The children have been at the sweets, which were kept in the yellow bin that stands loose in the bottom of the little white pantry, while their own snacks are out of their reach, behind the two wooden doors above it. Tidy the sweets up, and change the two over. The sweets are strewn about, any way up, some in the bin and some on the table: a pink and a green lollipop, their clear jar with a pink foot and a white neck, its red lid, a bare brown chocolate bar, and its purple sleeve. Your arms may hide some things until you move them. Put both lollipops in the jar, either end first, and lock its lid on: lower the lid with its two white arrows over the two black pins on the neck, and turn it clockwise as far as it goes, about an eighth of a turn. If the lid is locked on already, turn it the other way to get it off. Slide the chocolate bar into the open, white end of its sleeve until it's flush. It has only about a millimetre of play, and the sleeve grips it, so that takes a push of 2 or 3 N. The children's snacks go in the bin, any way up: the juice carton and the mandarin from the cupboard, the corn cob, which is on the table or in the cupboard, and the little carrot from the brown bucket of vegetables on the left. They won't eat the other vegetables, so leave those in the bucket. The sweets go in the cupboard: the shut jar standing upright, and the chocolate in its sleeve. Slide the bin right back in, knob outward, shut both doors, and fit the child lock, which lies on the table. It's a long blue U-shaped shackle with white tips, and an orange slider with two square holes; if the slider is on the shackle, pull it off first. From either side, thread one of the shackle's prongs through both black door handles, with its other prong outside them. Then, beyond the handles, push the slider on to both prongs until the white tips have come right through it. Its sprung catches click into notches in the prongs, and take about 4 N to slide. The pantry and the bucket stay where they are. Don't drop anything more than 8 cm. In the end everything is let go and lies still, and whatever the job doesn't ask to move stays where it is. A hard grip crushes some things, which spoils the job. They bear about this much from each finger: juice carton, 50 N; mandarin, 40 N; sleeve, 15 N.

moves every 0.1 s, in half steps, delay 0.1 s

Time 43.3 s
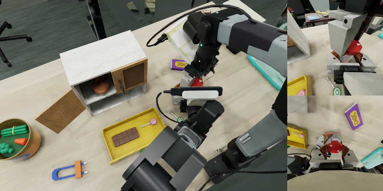C562 R548640340502600495568503573063 L546653342500533594600501500063

R496484508
R499490503
R501492502
R500494500
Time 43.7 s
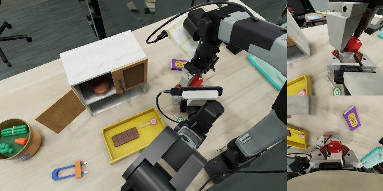C562 R547639340502600495569502573063 L546653342500533594600501500063

R498494501
R498494501
R499492503
R499494503
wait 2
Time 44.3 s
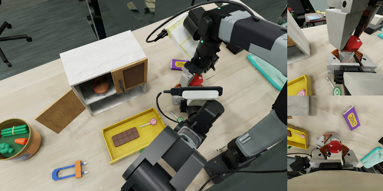C562 R547638340501600496569502572063 L546653342500533594600501500063

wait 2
R506494500
R513488502498502501490
R538484518500516500490
R560484536504528501490
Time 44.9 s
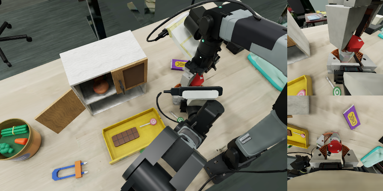C562 R549637341502600495571502570063 L546653342500533594600501500063

R592506549507544502490
R611526553507556502490
R616558545506558500490
R612590521500554500490
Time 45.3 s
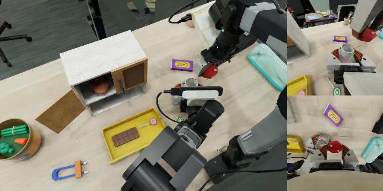C562 R569637353499600507590498544063 L546653342500533594600501500063

R585614488489540500490
R563624469483528500490
R532614461478514499490
R513604455477506500490
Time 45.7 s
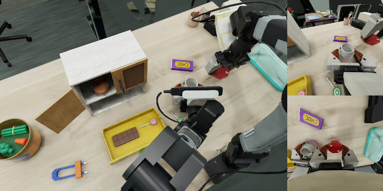C562 R579650353500600507596498529063 L546653342500533594600501500063

R505582460479502501490
R503570463481500501490
R502556465481500501490
R502550465483500500490
